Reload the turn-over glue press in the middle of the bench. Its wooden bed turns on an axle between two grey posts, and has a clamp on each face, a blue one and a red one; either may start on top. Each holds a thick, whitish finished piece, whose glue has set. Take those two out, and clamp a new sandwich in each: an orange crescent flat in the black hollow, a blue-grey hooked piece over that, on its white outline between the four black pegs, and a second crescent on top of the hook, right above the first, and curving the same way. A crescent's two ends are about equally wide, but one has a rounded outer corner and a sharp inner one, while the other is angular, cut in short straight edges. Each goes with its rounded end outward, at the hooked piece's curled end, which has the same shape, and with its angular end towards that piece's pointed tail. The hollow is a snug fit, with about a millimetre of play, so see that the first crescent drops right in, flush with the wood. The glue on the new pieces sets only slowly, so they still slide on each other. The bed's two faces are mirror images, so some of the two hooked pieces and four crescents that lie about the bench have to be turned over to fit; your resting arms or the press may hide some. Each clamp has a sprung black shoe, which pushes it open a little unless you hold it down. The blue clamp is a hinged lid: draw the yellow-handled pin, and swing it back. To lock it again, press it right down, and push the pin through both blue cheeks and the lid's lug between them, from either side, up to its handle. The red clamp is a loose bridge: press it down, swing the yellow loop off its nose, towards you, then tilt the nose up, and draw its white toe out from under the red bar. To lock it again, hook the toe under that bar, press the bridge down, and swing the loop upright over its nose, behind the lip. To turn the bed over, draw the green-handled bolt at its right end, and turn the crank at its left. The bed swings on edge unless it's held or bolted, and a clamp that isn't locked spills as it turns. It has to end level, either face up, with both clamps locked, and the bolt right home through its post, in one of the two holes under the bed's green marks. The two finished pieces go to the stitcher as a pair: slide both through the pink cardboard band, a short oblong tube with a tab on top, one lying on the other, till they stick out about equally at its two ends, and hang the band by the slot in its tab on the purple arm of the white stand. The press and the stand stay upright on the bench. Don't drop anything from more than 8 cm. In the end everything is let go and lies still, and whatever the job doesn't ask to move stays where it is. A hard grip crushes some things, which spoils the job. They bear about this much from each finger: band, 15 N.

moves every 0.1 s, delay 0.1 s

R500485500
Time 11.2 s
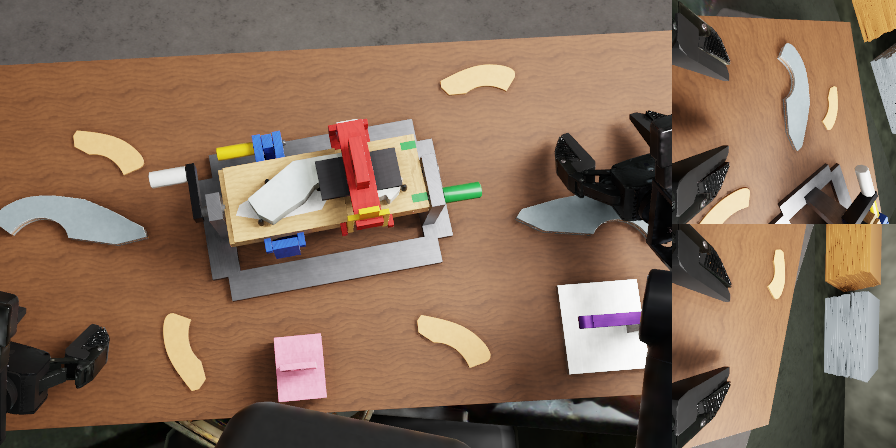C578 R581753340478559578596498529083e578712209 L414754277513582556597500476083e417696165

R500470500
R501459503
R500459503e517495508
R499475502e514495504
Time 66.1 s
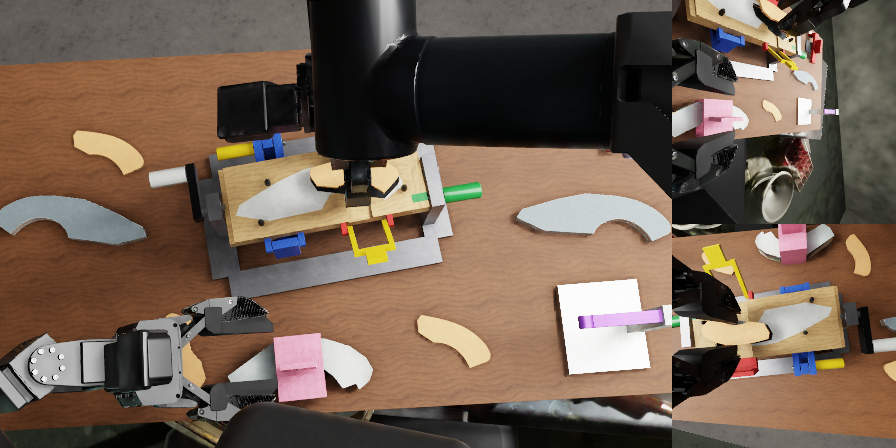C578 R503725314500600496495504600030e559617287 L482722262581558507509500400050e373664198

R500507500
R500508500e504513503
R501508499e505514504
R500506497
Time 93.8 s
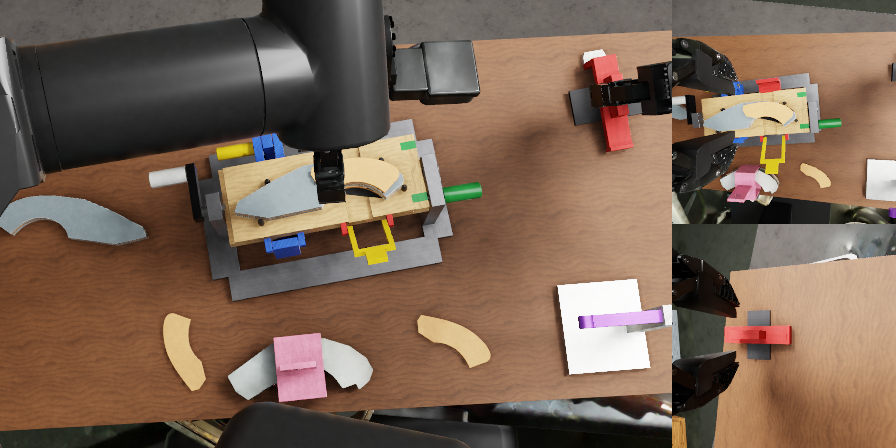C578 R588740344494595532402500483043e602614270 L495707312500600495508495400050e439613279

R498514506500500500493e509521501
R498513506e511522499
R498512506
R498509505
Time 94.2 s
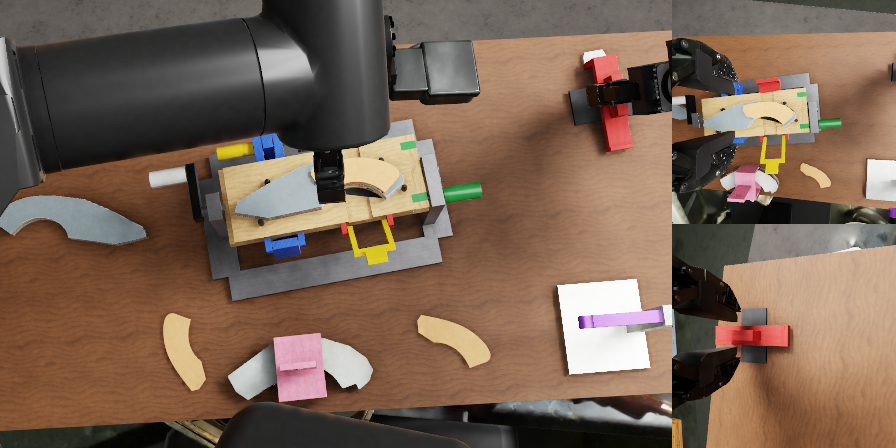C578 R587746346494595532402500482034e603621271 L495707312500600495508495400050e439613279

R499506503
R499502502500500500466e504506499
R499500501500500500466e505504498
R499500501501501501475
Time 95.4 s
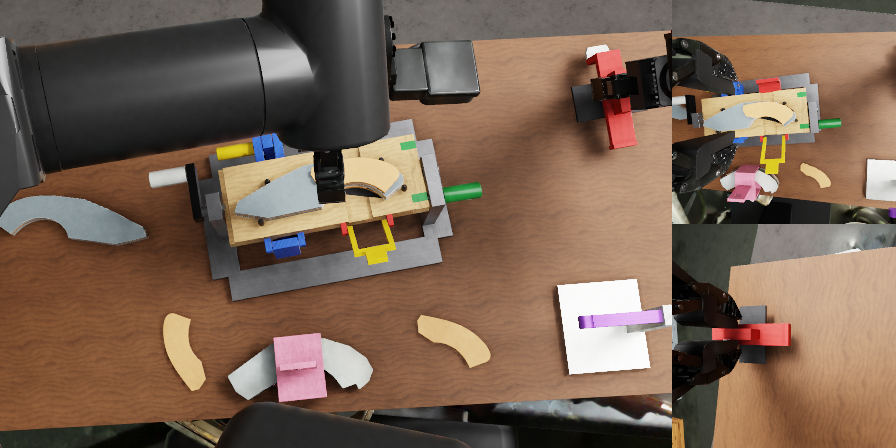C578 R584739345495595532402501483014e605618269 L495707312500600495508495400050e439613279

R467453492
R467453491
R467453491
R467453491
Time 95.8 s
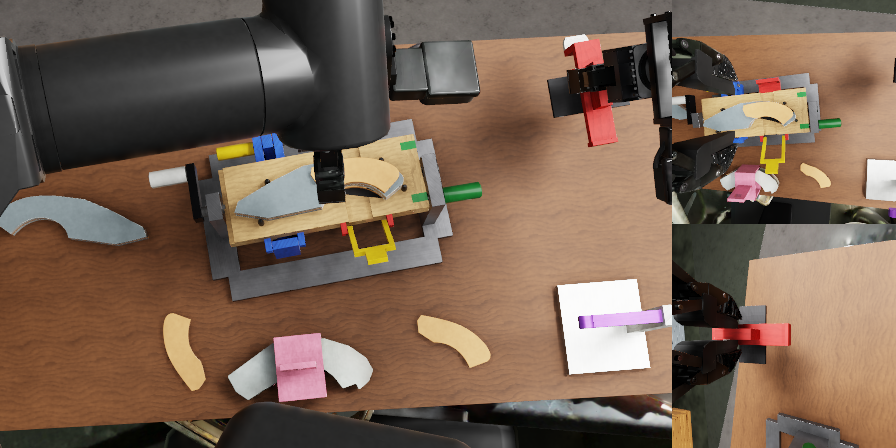C578 R572721340495595532401500483014e605608263 L495707312500600495508495400050e439613279

R466453492
R467453492
R468453491
R468453491
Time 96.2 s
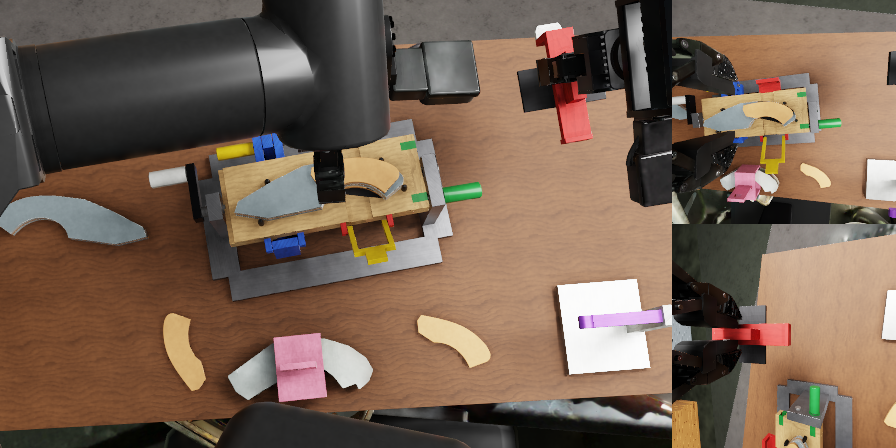C578 R559703336494595531401500483014e602599259 L495707312500600495508495400050e439613279

R468454491
R481472496
R494490501
hold
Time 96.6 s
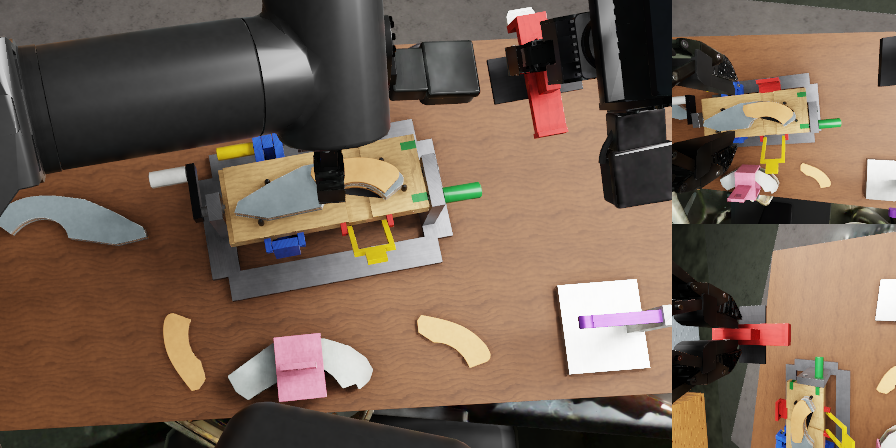C578 R549689333494594532402500482014e598592256 L495707312500600495508495400050e438613279

hold
L491495508501498499500e491497498
L468483529503494496500e470490492
L437469550507490494500e445483483
L414459556509487492500e431482473
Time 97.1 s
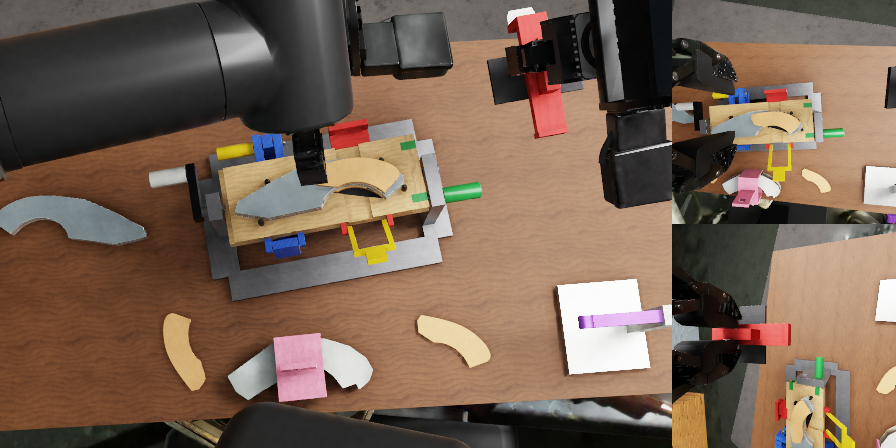C578 R549689333494594532402500482014e598592256 L487702319504600497513497401050e431611276

L409458544507488491500e431485466
L419465528506490493500e442491466
L446478513504494496500e463496476
L479491503501498498500e485499489
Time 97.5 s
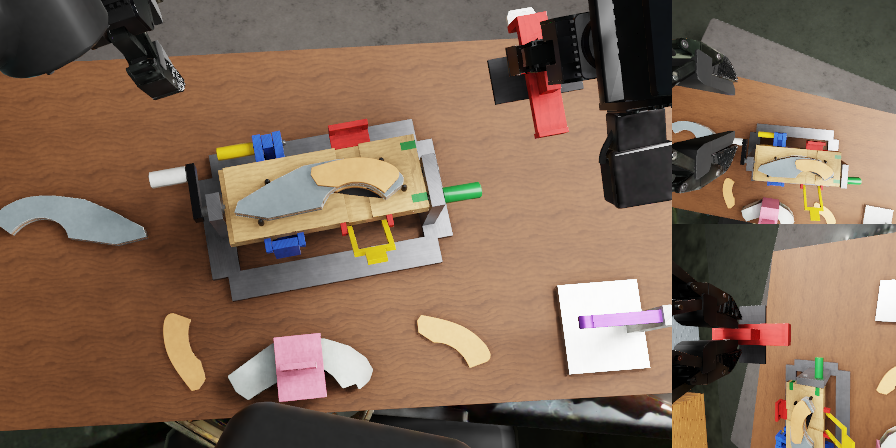C578 R549689333494594532402500482014e598592256 L455687335515599508527504404050e407606265

L496499500
hold
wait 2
R497502500498501499490e495500505
R488509500494502497490e483502518
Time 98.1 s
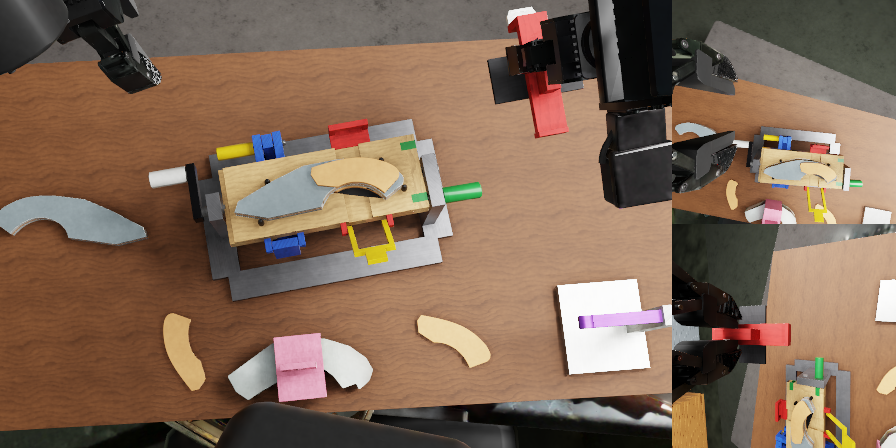C578 R549689333495595532402501483014e596592257 L452686335516598509528504404050e404605263

R472519498489503496490e467506533
R453529492485503495490e454514544
R436536483482501496490e445525548
R423539473480498498490e443534545
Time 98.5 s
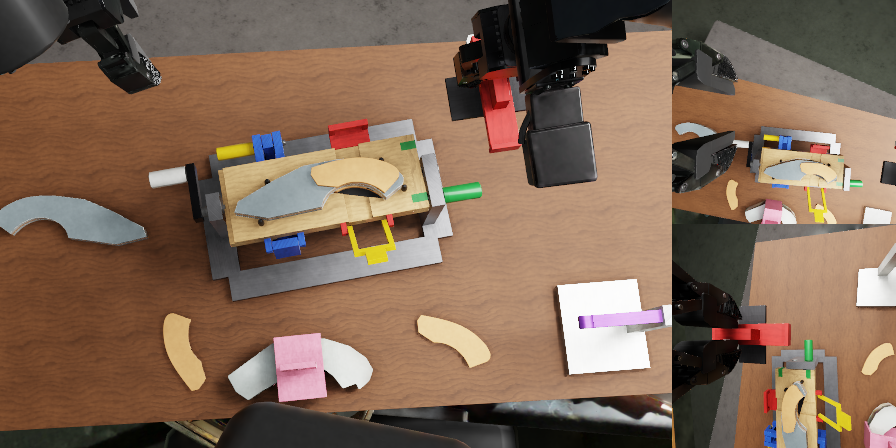C578 R535698330502599515401504487014e583596269 L452686335516598509528504404050e404606263

R422537465481497500490e446539537
R431529465484497502490e457536526
R456518475489498502490e473524515
R482507490495500501490e489511506
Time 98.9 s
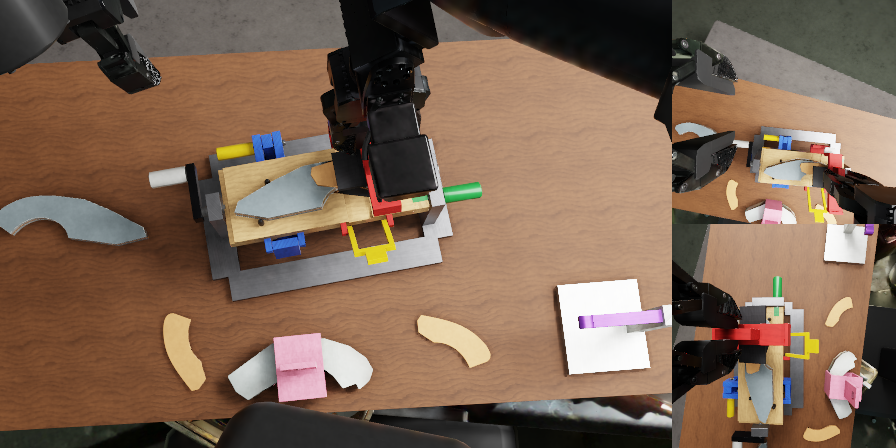C578 R506711317503599490402501482014e563608283 L451686335516598509528504404050e404606263

R497501499
hold
hold
hold
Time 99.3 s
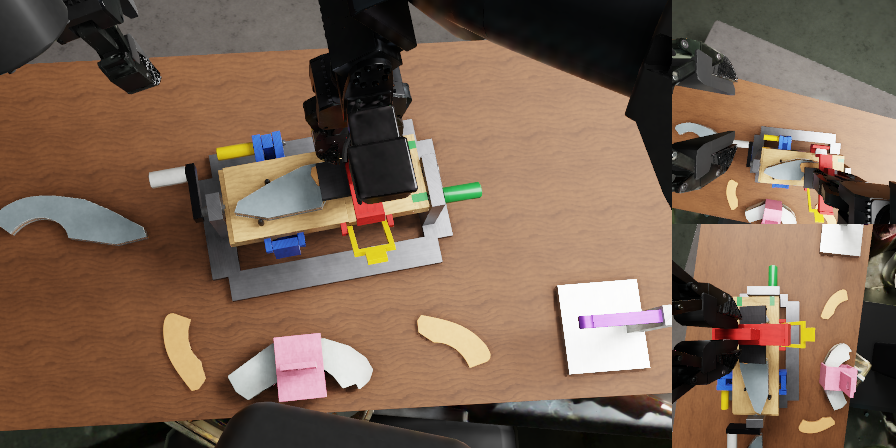C578 R504712315503599488402501482014e561611284 L451686335516598509528504404050e404606263

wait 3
R501504499501499501490
R502508499
R502506499
R501506501e508512504
R501507503e510515505
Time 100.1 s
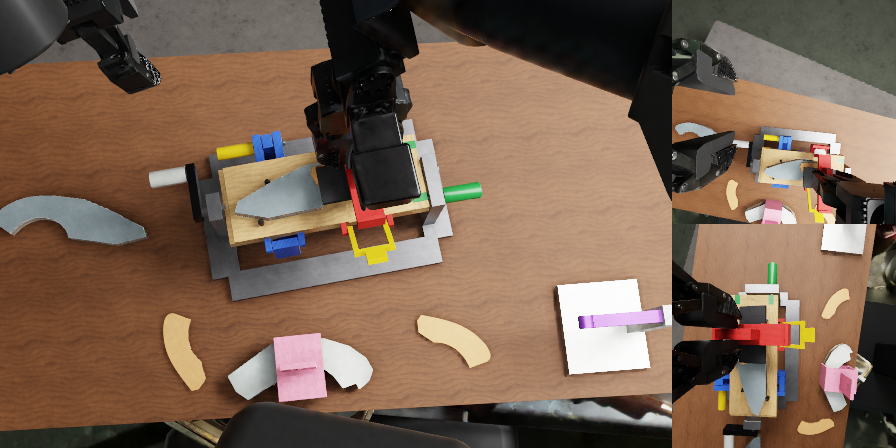C578 R504714315502599489402500481014e561612285 L451686335516598509528504404050e404606263

R499506504
R498502507
R500503505505500500490
R500505500509500501490e518496496
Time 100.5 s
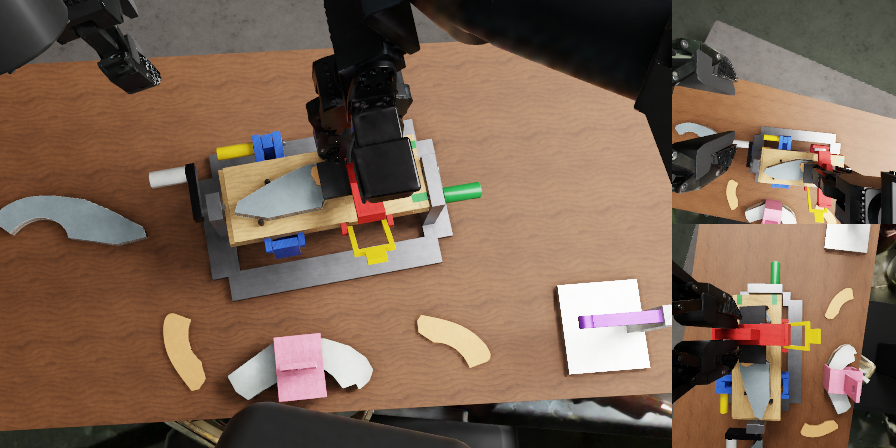C578 R504716317502599490402500482014e564616286 L451686335516598509528504404050e404606263

R501504495510500502490e524495495
R501505493510500502490
R501504494506499501490
R501503495504499501490
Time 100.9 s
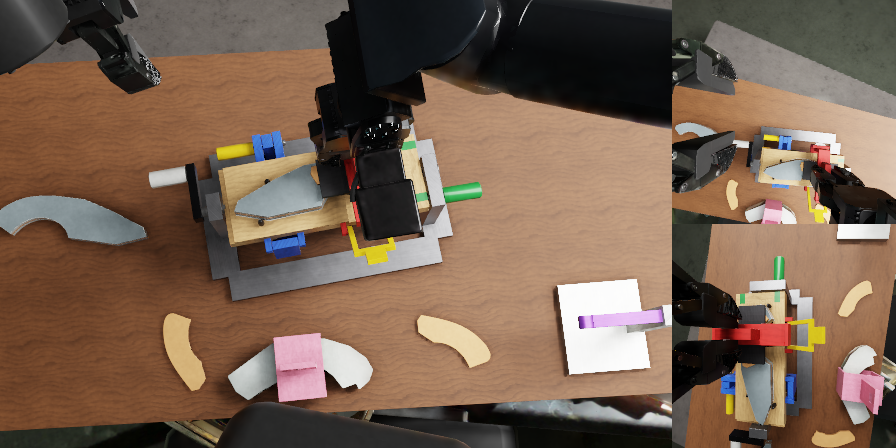C578 R504717317499600504402500482014e571613284 L451686335516598509528504404050e404606263

R501504496504500501490
R501505496503500500490
R501506496503500500490
R501505497
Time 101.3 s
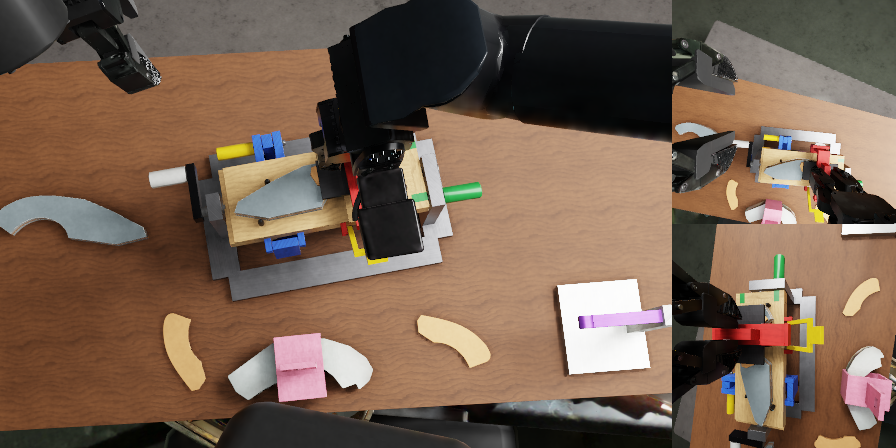C578 R504718316499599510402501482014e572612283 L451686335516598509528504404050e404606263

R501503497
R501502497
R501502498
R501502498
R501502498
R501503497
R501503497
R501502498 L508485492
R501502498 L515470483
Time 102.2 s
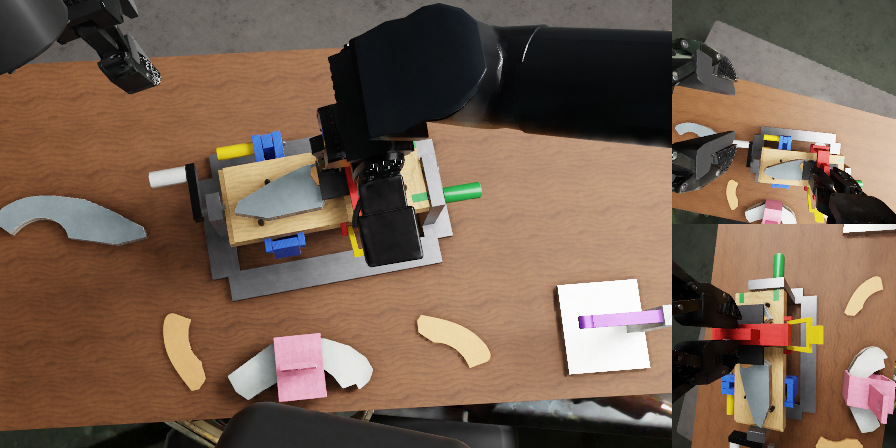C578 R504719316499599512402501482014e573612283 L452686335515598508529503404050e404605263

R501502497 L521459481
R501502497 L521459481
R501503498 L513476489
R501503498 L505491497
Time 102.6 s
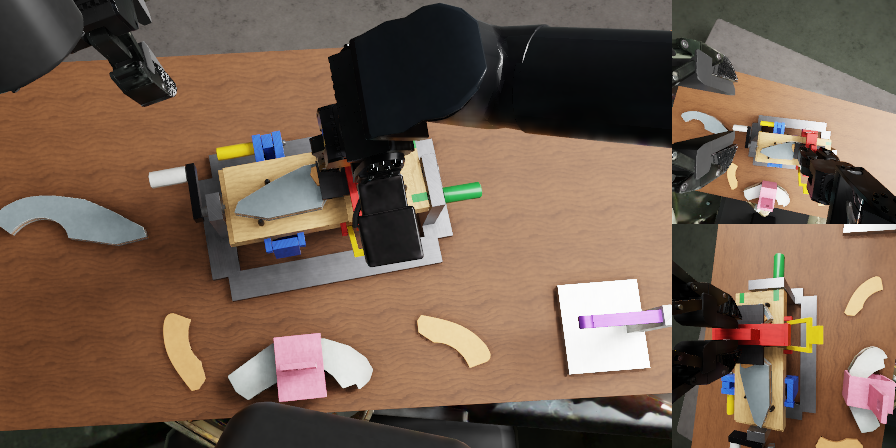C578 R504718316499599512402501482014e573612283 L458672328516598508528503404050e406599260

R501503498
R501503497
R501503497
R501503498
R501503498
R501503498
R501503497 L498503500501501500500e497502499
R501503497 L494514501503503500500e489509499
R501503498 L489529501504506500500e479519498
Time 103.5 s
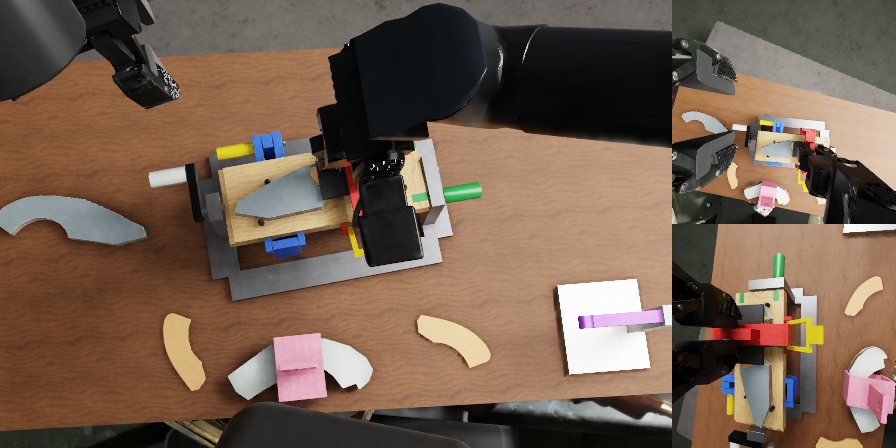C578 R504718316499599512402501482014e573612283 L458672327515598510527505404050e404599259

R501502498 L487543497505508500500e471529496
R501503498 L489552492507511498500e464536491
R501503498 L495556485509513496500e460542484
R501503497 L502555476510513493500e459546477
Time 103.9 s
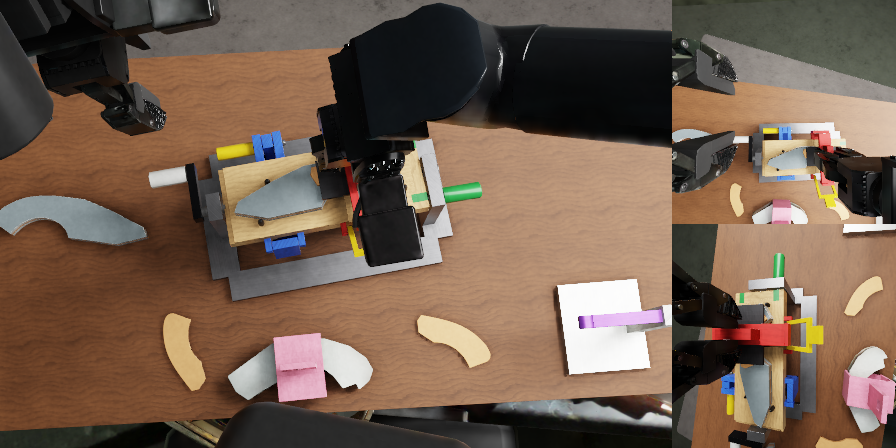C578 R504718316499599511402501482014e573612283 L454689326518597518514516402050e393610255

R501503497 L513549467511514491500e460547470
R501503498 L523538460513513488500e464546463
R501502498 L531525454514512486500e469542457
R501502498 L535511450513510485500e474536454
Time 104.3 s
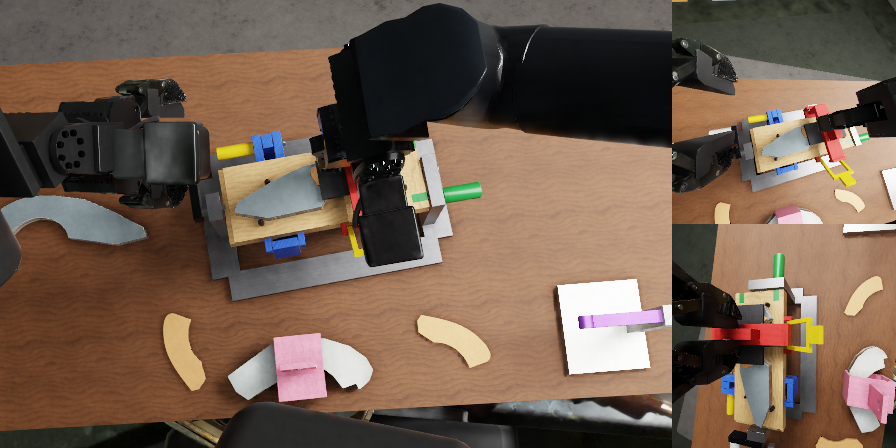C578 R504719316499599512402501482014e573612283 L460706314536588532499535406050e377628243

R501503498 L537498450513509484500e480530453
R501503498 L535488454512507485500e486524455
R501503497 L529485459509504487500e491517462
R501503498 L522484469507503490500e495511471
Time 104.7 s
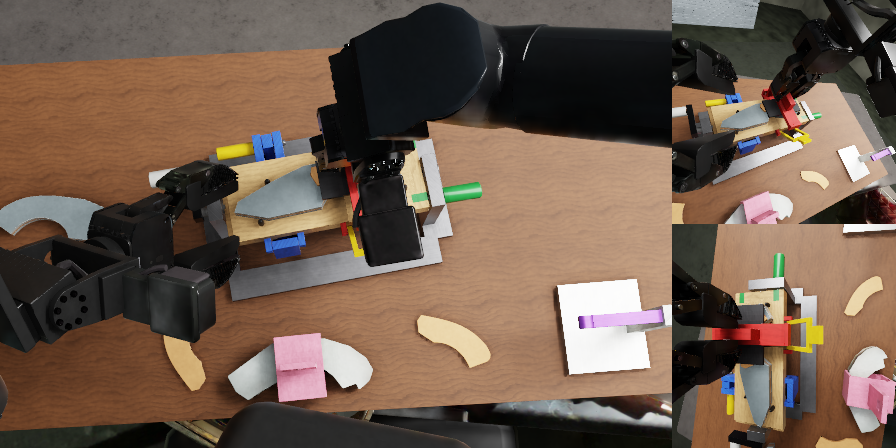C578 R504718316499599511402501482014e573612283 L475704296557570542498552415050e370640225

R501502498 L513490482504502494500e497506483
R501502498 L505496493e499502494
R501503498
R501503497
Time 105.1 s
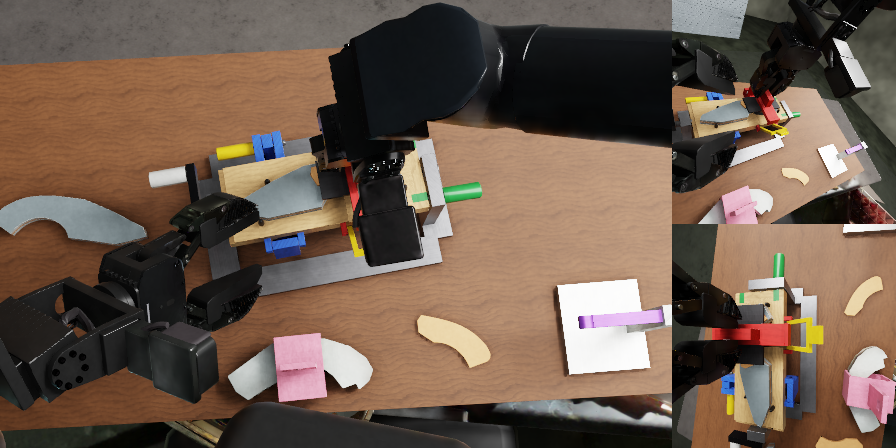C578 R504718316499599511402501482014e573612283 L479701289563564544500557418050e369642218

R501503497
R501502498
R501502498
R501502498
R501503498
R501503498
R501502498 L502502501e501500504
R501502498 L509508501501500498500e502502512
R501503498 L518517501502500496500e504505521
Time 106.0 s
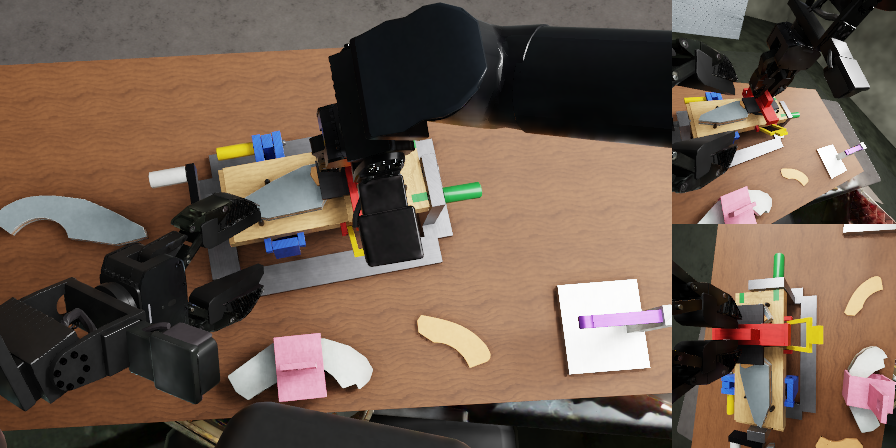C578 R504719316499599511402501482014e573612283 L480701290564563545501558418050e369643220

R501503498 L526524496502501494500e506510528
R501502497 L532527489502501492500e509516531
R501502497 L534527484501500490500e511520530
R501503498 L533524480499500490500e512523526
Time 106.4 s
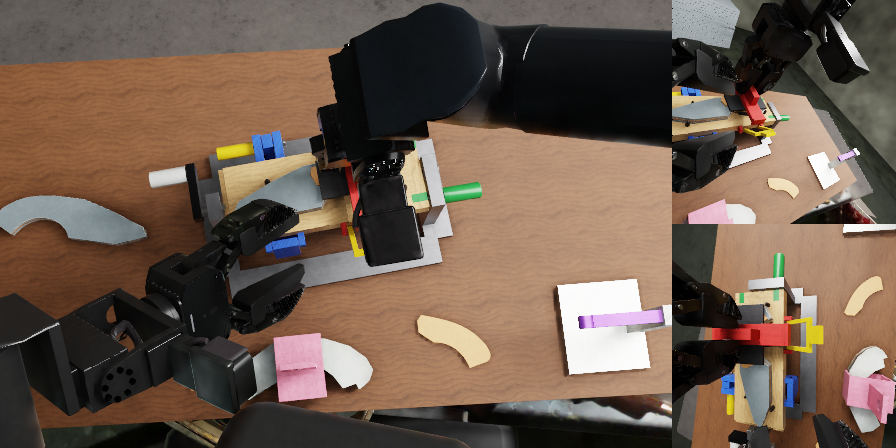C578 R504719316499599511402501482014e573612283 L491708289569553549508562422050e371647230

R501503498 L526519481499500492500e510521519
R501502498 L517511487499500495500e507514511
R501502498 L507507493e503506505
R501503498 L502502498
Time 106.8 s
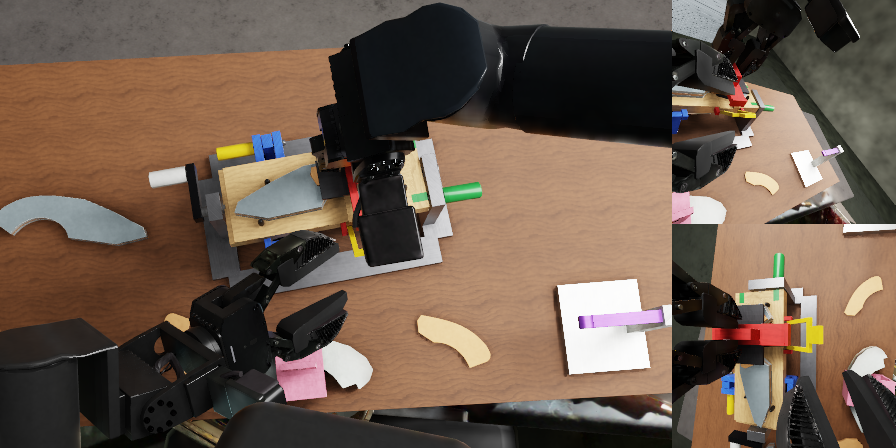C578 R504718316499599511402501482014e573612283 L500714284574546549514561422050e375654237

R501503498
R501503498
R501503497
R501503497
R501502498
R501502498
R501503498
R501503498 L503502502500500500483
R501502498 L506504505500500500483
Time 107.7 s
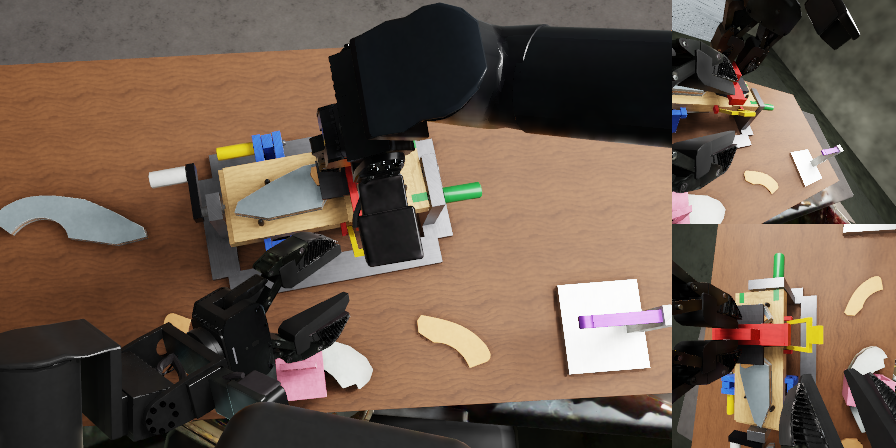C578 R504719316499599511402501482014e573612283 L501714283574546549514561422048e375654238

R501502498 L508505507500500500470
R501503497 L508505506500500500478
R501503498 L509506507500500500486
R501503498 L510507508499500500495
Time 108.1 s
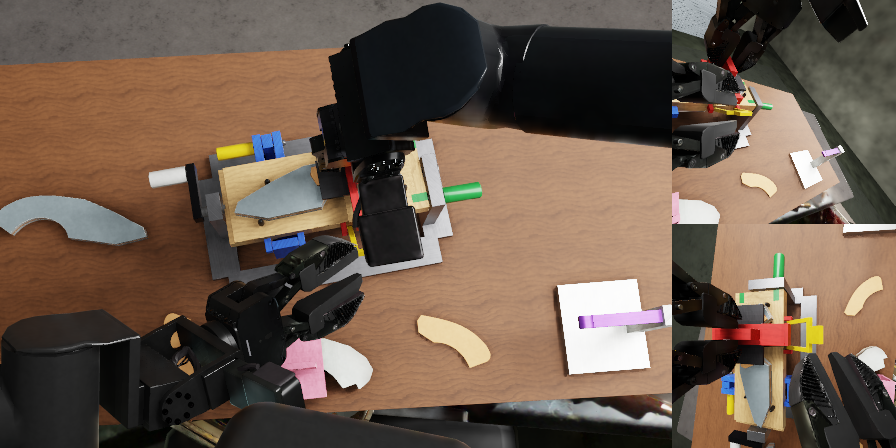C578 R504719316499599511402501482014e573612283 L504716285574546549514560422020e378656243

R501502498 L508505507
R501502498 L505503505
R501503498 L504502504
R501503498 L501498508494500499500
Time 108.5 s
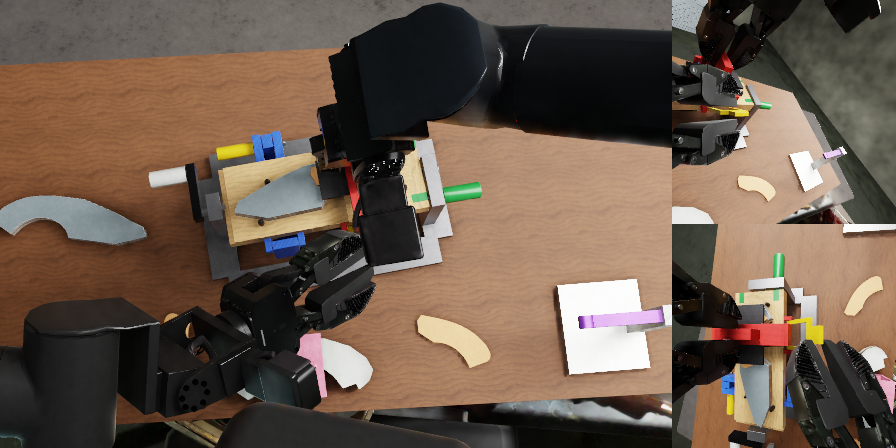C578 R504718316499599511402501482014e573612283 L507718287574546548514560421017e381657247

R501503497 L499493513489500498500
R501503498 L496489520489499497500
R501502498 L497490519489499497500
R501502498 L497492515493499498500
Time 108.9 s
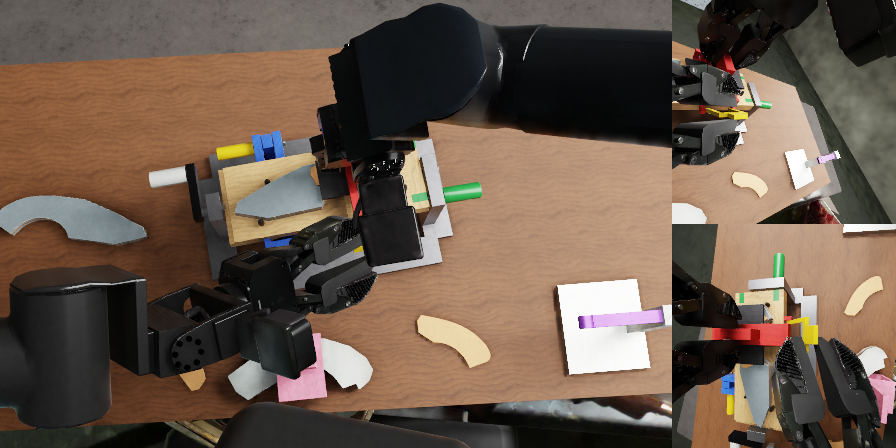C578 R504719316499599511402501482014e573612283 L507717291576551540515546412017e380655247

R501503498 L497493515493500499500
R501503498 L497496515490500498500
R501503497 L497495516493499498500
R501503497 L498497514492499498500
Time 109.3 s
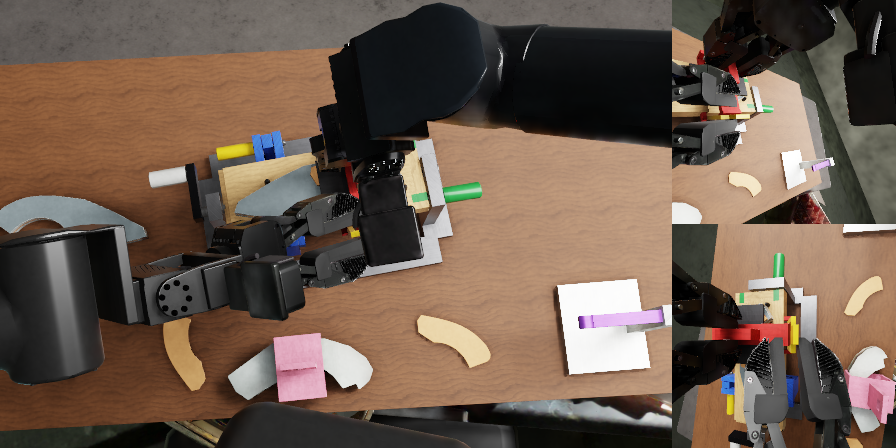C578 R504718316499599511402501482014e573612283 L506716296577554533517533407017e380653248

R501502498 L498498514490500498500
R501502498 L498497514493500498500
R501503498 L499497509
R501503498 L500498504
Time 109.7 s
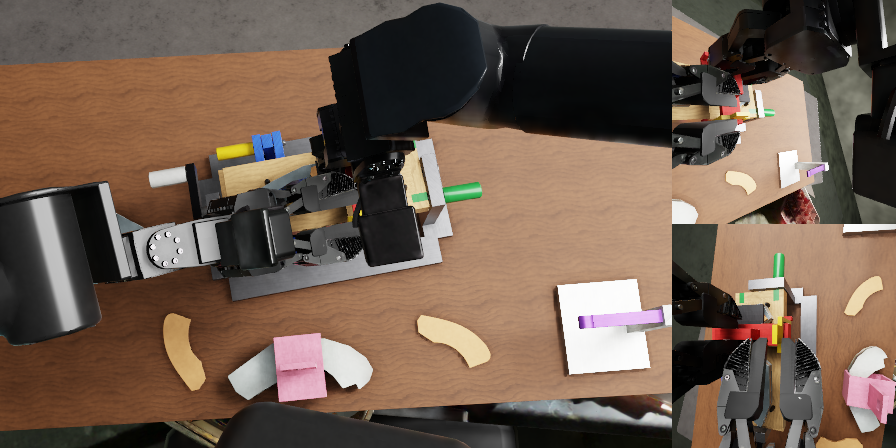C578 R504719316499599511402501482014e573612283 L505716300578556527517522404017e381652249

R501502498 L500498502
R501502497 L500498502
R501503497 L495494500
R501503498 L490490498501500500500
R501502498 L487487496
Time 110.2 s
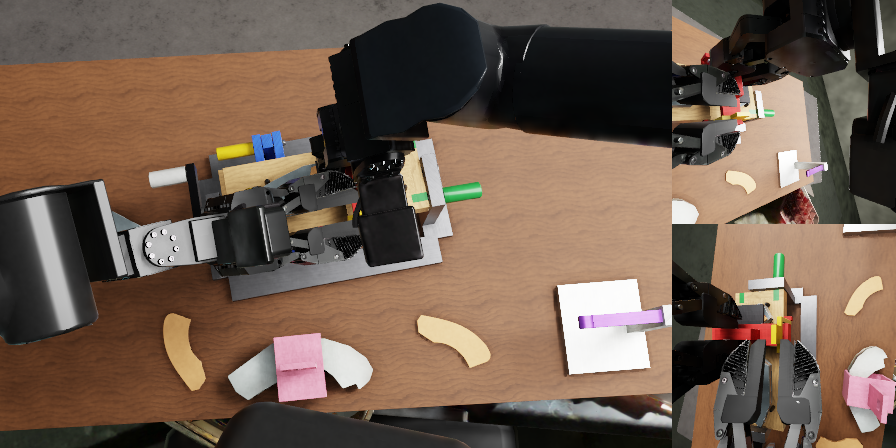C578 R504719316499599511402501482014e573612283 L504714300578556527517522404017e380651248

R501502498 L487487495502500501500
R501503498 L485478495502500501513
R501503498 L483469494501500500513
R501503498 L489478499501499500510
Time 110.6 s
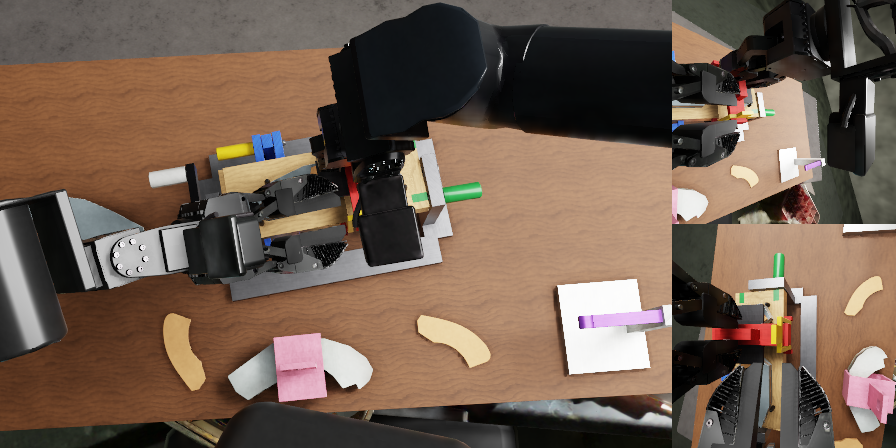C578 R504718316499599511402501482014e573612283 L498707297578556527517523404023e376648242

R501503498 L496492501
R501502498
R501503498
R501503498
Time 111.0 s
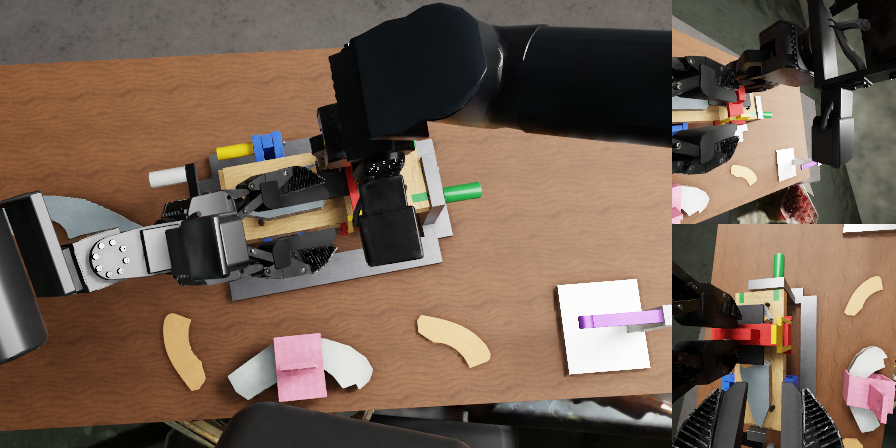C578 R504718316499599511402501482014e573612283 L496704297578556528518524404029e375646239

R501503498
R501503498
R501503497
R501501498
R501500498
R501499498
R501498498
R501499498499499500520
R501501498499499500520
R501501498500500500517
